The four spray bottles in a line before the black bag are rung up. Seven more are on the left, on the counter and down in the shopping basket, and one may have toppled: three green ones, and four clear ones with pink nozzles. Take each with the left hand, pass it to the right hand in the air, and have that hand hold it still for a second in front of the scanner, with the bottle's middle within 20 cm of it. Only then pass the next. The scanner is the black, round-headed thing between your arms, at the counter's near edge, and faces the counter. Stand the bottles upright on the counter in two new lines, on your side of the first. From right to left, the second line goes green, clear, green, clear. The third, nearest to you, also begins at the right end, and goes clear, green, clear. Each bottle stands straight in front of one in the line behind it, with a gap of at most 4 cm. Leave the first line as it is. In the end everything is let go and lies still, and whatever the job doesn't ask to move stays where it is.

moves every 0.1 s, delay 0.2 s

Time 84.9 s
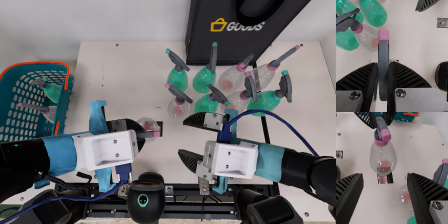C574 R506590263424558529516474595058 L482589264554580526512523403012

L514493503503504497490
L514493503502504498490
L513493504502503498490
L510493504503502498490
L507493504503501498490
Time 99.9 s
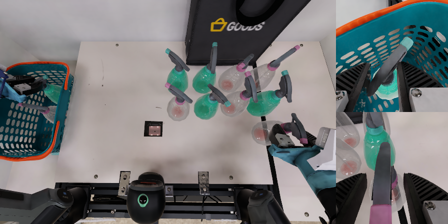C574 R584609272514563576598500482049 L366634323536571561586500449024

L500500500500500500489
L500500500500500500489
L500500500500500500489
hold
hold
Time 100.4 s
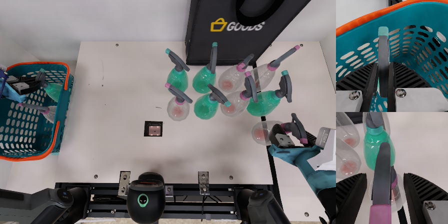C574 R584609271514563576598500482049 L366634323536571561586500449013

R500490499499501500500 L498488501
R499479498 L496476503500499499490
R501465497 L501459497500500500490
R501457497500502499500 L508444489500501502490
R503445497 L520436483502504506490
R506437498499503499500 L528435480503506509490
R496454501499497498500 L532445482503507510490
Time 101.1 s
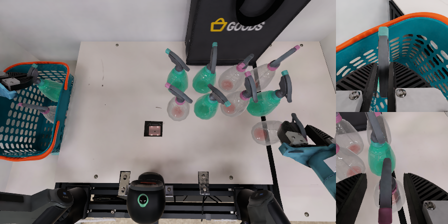C574 R584597272513563576598501482049 L367623323534571561586502449013

R485478504498492499500 L532455484503506509490
R476496506497487499500 L529462485503505508490
R482501504497489499500 L520474489502503505490
R483501504498490498510 L520474489503503505490
R480501504498488497510 L522471488503504506490
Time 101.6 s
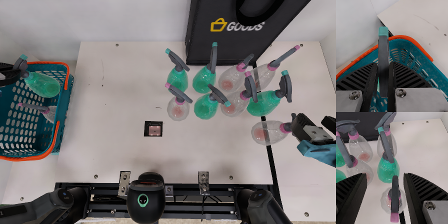C574 R580583273508563577600499491049 L378602317529572563581517443013

R476501505498485496506 L526466487504505508490
R484501503499490496500 L520473490503504506490
R485500502499490495500 L521474489503504506490
R482501502500489495500 L524473487503504507490
R479501503500487495500 L528469486504504508490
